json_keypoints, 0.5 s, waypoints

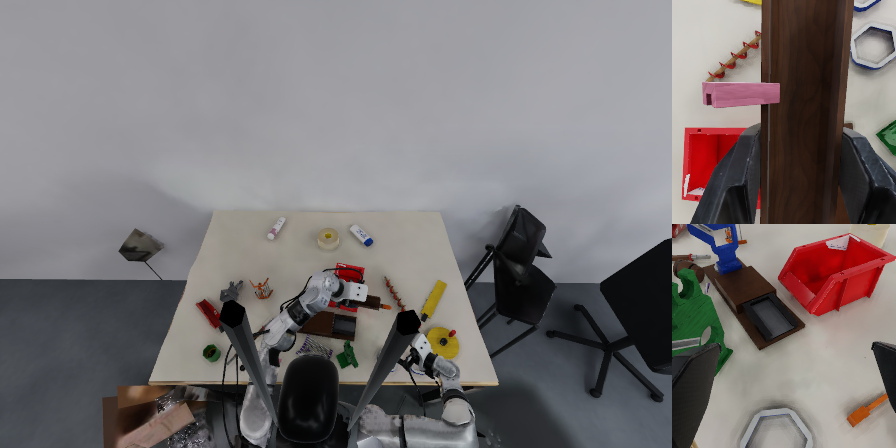R 252 -229 162, 59 74 -32, 78 -62 0, 81. L 343 -99 245, 11 -59 -80, -95 17 -26, 37. Camera -49 -47 1061, 65 3 -76, 6 -100 1
{"right": {"points": [180.8, -317.9, 200.2, 212.2, -197.6, 161.7, 290.9, -260.3, 161.4]}, "left": {"points": [329.3, -28.5, 341.3, 315.7, -94.4, 237.8, 370.1, -104.0, 252.6]}}

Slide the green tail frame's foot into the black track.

{"right": {"points": [180.9, -317.9, 200.1, 212.3, -197.4, 161.9, 291.2, -260.4, 161.5]}, "left": {"points": [327.8, -49.7, 291.1, 322.6, -109.3, 186.7, 342.3, -112.0, 189.1]}}
